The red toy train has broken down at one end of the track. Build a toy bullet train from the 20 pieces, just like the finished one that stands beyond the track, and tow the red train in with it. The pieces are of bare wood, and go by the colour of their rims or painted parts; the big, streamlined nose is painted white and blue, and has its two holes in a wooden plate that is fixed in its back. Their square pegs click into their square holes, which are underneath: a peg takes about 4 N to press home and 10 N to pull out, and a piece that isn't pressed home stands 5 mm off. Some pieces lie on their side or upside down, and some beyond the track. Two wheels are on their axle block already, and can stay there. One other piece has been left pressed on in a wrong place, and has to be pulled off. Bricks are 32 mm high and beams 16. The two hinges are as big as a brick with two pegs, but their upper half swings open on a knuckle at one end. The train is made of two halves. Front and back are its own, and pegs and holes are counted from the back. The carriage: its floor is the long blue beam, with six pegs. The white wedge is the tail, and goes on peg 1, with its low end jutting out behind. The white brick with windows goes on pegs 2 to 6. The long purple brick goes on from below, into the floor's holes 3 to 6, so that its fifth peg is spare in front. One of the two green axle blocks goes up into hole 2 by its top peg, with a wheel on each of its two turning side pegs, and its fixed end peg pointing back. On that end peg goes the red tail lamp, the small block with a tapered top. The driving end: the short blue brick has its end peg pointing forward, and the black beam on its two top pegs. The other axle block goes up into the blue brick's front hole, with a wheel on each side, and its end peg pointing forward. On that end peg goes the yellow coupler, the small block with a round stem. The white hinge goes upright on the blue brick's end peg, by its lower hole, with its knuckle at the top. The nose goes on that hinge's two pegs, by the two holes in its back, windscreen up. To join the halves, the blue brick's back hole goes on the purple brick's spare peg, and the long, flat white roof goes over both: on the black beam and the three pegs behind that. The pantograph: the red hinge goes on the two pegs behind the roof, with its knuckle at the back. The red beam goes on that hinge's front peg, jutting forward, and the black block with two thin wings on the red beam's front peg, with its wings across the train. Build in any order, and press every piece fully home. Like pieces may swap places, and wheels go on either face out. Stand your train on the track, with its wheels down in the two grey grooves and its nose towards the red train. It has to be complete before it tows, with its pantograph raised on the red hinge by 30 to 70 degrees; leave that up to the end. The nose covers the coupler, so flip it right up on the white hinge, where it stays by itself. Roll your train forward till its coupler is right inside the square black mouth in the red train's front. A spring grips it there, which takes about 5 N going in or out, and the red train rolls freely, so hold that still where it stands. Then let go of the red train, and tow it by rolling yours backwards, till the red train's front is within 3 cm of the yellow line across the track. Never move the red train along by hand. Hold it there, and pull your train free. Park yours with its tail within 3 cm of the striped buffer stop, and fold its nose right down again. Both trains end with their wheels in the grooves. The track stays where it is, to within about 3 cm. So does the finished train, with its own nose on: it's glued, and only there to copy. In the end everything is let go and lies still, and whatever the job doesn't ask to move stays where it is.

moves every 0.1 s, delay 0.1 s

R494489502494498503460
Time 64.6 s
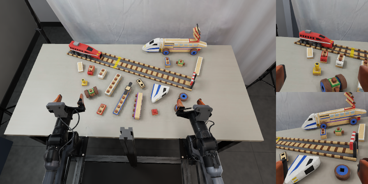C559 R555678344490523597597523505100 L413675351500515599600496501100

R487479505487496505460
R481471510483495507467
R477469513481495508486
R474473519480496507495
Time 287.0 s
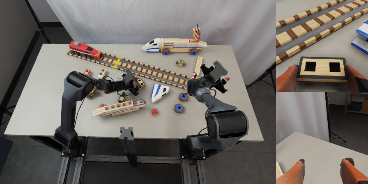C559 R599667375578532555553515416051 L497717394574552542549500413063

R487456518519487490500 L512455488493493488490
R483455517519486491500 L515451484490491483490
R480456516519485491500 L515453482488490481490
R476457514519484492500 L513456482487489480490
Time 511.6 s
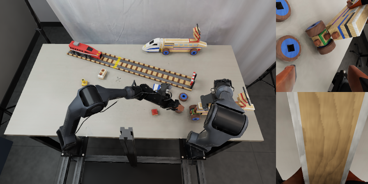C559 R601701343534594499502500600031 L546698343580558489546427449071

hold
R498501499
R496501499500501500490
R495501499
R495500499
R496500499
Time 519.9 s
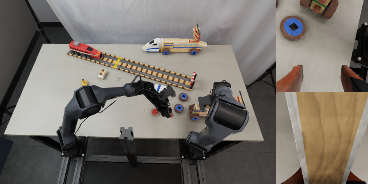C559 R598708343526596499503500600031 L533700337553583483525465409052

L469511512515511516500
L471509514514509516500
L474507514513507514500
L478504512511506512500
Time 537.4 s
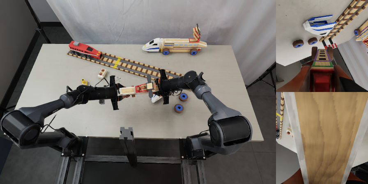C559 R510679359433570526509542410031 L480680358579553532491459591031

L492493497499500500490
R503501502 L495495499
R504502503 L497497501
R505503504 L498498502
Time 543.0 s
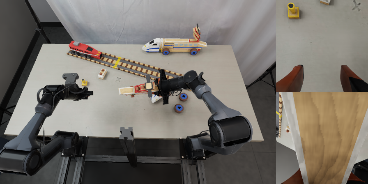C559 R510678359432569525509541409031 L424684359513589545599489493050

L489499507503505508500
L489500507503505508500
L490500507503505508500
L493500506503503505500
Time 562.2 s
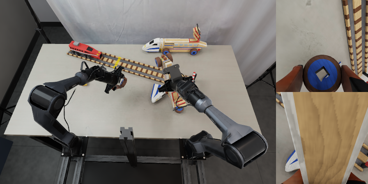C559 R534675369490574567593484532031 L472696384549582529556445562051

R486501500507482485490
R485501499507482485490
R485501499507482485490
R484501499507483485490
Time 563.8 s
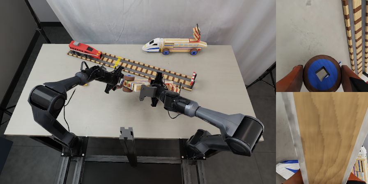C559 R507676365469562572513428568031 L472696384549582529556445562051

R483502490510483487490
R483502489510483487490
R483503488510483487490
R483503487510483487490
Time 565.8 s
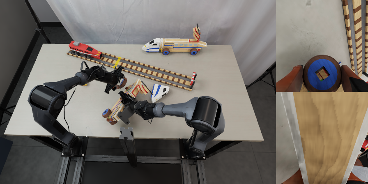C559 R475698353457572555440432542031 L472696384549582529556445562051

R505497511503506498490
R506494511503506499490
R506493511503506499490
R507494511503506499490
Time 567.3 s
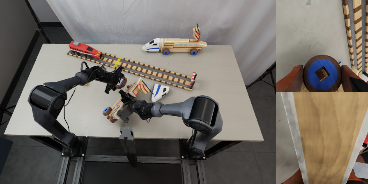C559 R476698356462572558440433544031 L472697383549582529556445562051

L505509496
L505508497
L503508498
L504510497
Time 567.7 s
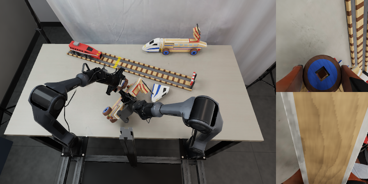C559 R476698356462572558440433543031 L474698382550582529555445563051

L505512496
L506509498
L506505501
L506502503
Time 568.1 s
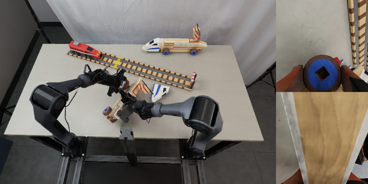C559 R477698356462572559440433544031 L475699381550582529555444563051

L507500503
L508499503
L509499503
R498500498 L509500502
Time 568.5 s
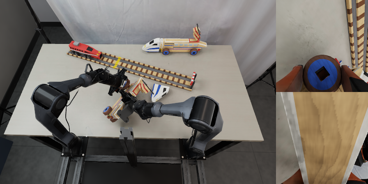C559 R477698356463571559441433544031 L476699382549582529555445563051

R498500498 L508500500
R498500498 L507500500
R498500498 L506500499
R498500498 L506500499
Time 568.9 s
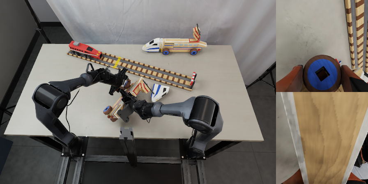C559 R477697357463571560441433544031 L477699383549582529555445563051

R498500498 L506500499
R498500498 L506500499
R498500498 L505500499
R498500499 L504500499
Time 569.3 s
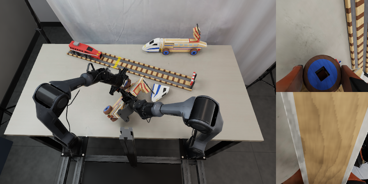C559 R478698357464572560441433545031 L478699383549582529555445563051

R498500499 L503500498
R498500498 L502500498
R498500498 L502500498
R498500498 L502500499
R498500498 L502499499
R498500498
R498500498
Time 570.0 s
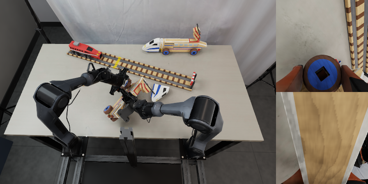C559 R478698357464572560441433545031 L478699383549582529555445563051

R498500498 L504500501501503502490
R498500498 L506500503501506504490
R498499499 L506500503500509507490
R496499499 L504499503499510510490
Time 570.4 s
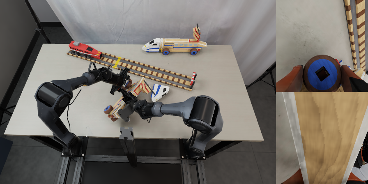C559 R479698357465572560442433546031 L479700383548584527559447561051

R496498499 L502500501498510513490
R496498499 L501501500498510514490
R496498499 L500502500499509514490
R497498499 L499502500500508514490
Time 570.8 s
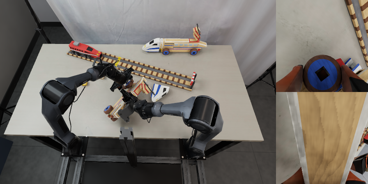C559 R478698357464572559441433545031 L481699383538590519574458553051

R498498500 L505511494499506509490
L512521487497505505490
L517528483496504503490
R500498501 L521531480496505504490
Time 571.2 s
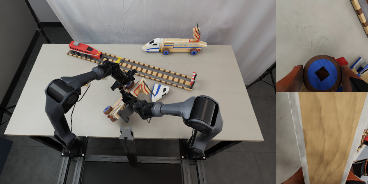C559 R478699356464573558442433547031 L482701382530594517581466547051

R498495502503498500490 L520530479493506503490
R495490503505497500490 L518528479490508501490
R493486505506495500490 L513522481492505498490
R491483505507494500490 L509518482493502495490
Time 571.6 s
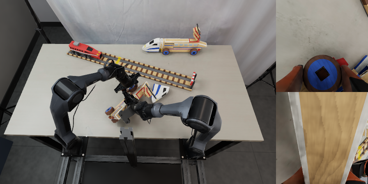C559 R481703355467575557445436553031 L486706380528595513583469546051

R489481506508493500490 L507515483497499497490
R489480506508493500490 L506515482499498500490
R488479506508493501490 L497502491500497501490
R488478507508493501490 L489489500500497501490
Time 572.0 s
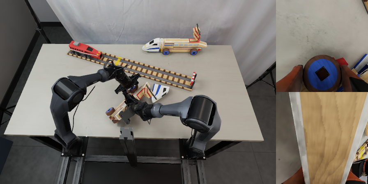C559 R481704355468576557444437553031 L486708380531594514582466546051

R489478507507494501490 L481479508502497501490
R490480506506495501490 L475471515503496500490
R494485505505496501490 L482478512503497499490
R500494503 L490489508503499499490
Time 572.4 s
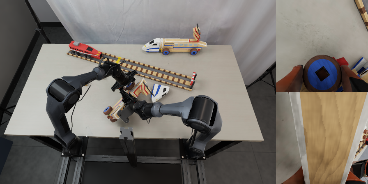C559 R477699356463572558441433546031 L481701382529594516581467549051

R503500502 L496496506
R504503500 L498499505
R504503500 L498500505
R504503500 L498500505
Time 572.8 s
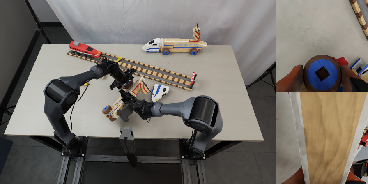C559 R477697357462571559441432544031 L480699383529594517580466549051

R504503500 L498500504
R503503500 L498500504
R503503500 L498500503
R503503499 L497501503
R502503499 L498501503
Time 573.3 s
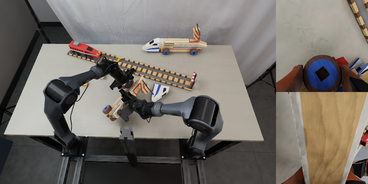C559 R477697357462571559441432543031 L480699383530594517581465548051

R502502499 L498500503
R502502500 L497500503
R502502500 L497500502
R501502500 L498500502
R501501500
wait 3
L501500499
L502501498500501500490
L502501497500501500521
L502501498500500500521
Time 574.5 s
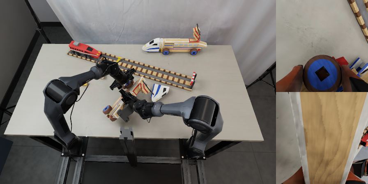C559 R477697357462571559440432543031 L480699383530594518580465548054

L501501498499500500514
R504501503500503500490 L499502496
R504501503500503500490 L496492493
R503501503 L493483490
R502501502 L478474489501503502500
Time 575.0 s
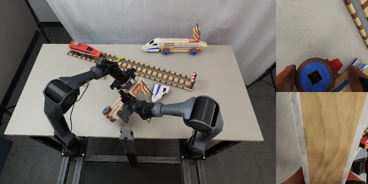C559 R476697356461571559440432542031 L481698383531593519580464547070

R502501502 L465469490504506504500
R502501502 L455475490506509506500
R502501502 L452484488506510509500
R502501502 L454490487505510509500
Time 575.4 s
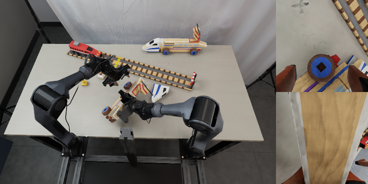C559 R476697355460571558441432543031 L471688383532592525583461539070

R502501502 L455492485505510510500
R502501502 L455493483506511510500
R502501502 L457495482505510510500
R502501502 L457497481505510511500
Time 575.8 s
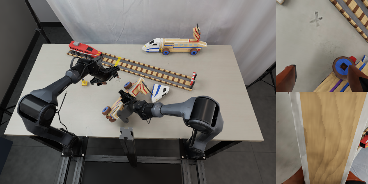C559 R476697356461571559441432543031 L457683380527591531590464526070

L457498480506510511500
L461499480505510510500
L461500479505510511500
L461501478505510512500
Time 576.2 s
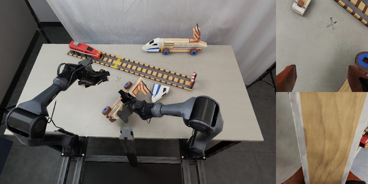C559 R476697356461571559441432543031 L444681376522590537595472513070

L466502479504509511500
L467504478504509512500
L469504477504509512500
L472505478503508511500
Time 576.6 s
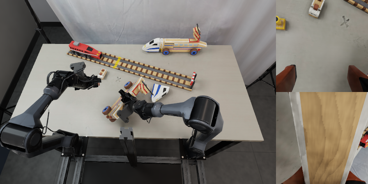C559 R476697356461571559441432543031 L433681370516589543598482501070

L480504484502506508500
L484505486501505506500
L486505487501504506500
L487506486500503506500
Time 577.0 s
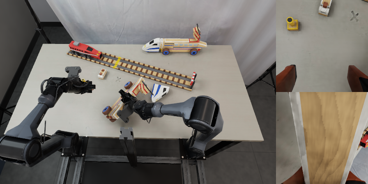C559 R476697356461571559441432543031 L426682366511588546599491493070

L489505487499503505500
L490505489499502505500
L491505490499502504500
L491506489499502504500
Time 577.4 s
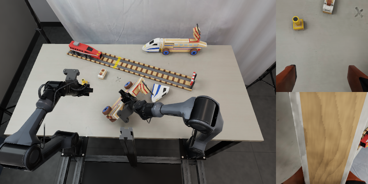C559 R476697356461571559441432543031 L423682364509587548599496489070

L491505490499502504500
L492505491499502503500
L495504493
L497504494
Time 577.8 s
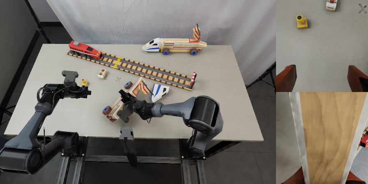C559 R476697356461571559441432543031 L421683362507587549599500487070

L499503495
L499503495
L499504495
L499504495
L500503496
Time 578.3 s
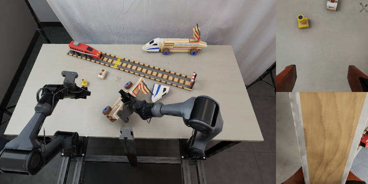C559 R476697356461571559441432543031 L420683362506587550599501486070

L500502496
L500502497
L500502497
L500501498
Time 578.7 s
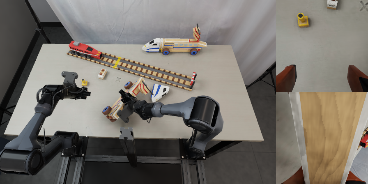C559 R476697356461571559441432543031 L420683361506587549599501486070

hold
hold
hold
hold
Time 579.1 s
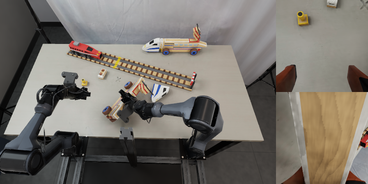C559 R476697356461571559441432543031 L420684360506588548599501486070

R507491509501503502490
R515483519502507504490
R520477524502509506490
R523472525503509507490
R525471524504510507490
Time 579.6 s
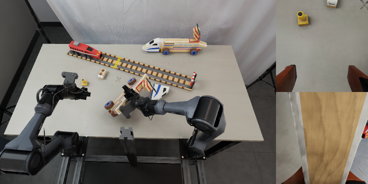C559 R481693362463569563446429546031 L420684360506588548599501486070

R526471524504510507490
R519478517503507505490
R526472521504509507490 L514488509504501499500
R536466525505512508490 L528475518508502497500
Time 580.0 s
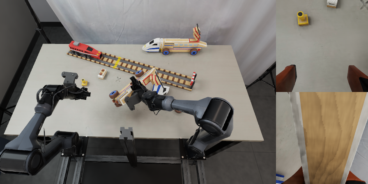C559 R490686369466564569456424548031 L420683360506587548599501486070

R539464525506513509490 L536471521509503496500
R537466521506511508490 L538473520509503495500
R533470516506510507490 L538477518507504495500
R522478511504506505490 L528485514505503496500
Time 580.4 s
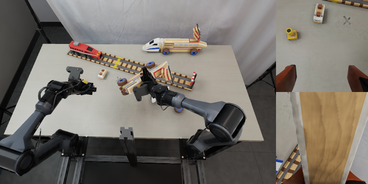C559 R503676377472557578469418549031 L431675364512583555598497482071

R523478509504506505490 L531488513504503497500
R527476509505507505490 L536490512503504497500
R531472510506508506490 L543489512503505496500
R522477507505506505490 L533490510503504496500
